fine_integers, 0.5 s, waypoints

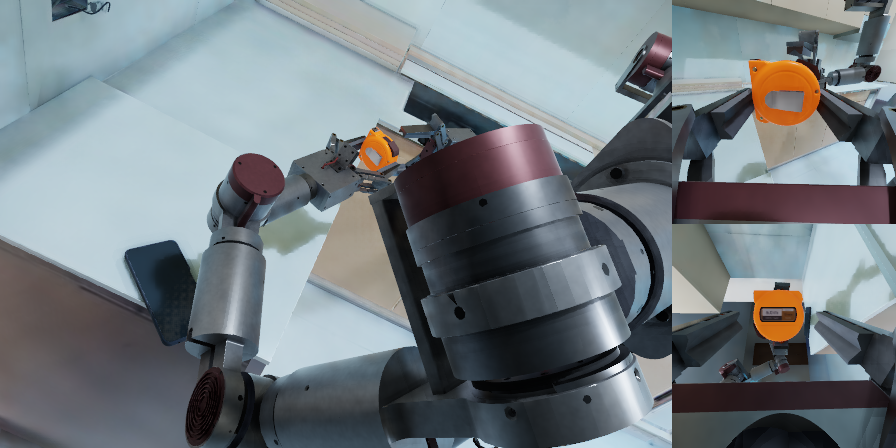R 311 -52 159, 37 93 -1, 0 -1 -100, 82. L 318 -28 155, 0 -100 -3, -100 0 2, 66. Camera 42 669 621, 28 -69 -66, -70 -62 35
31133,-5210,15936,-15566,2946,-3027,8150,31810,-2763,15534,12380,-12144,11820,6646

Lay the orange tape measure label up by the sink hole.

31439,-4281,15853,-15587,2955,-3016,8227,31794,-2773,15547,12375,-12142,11819,2590
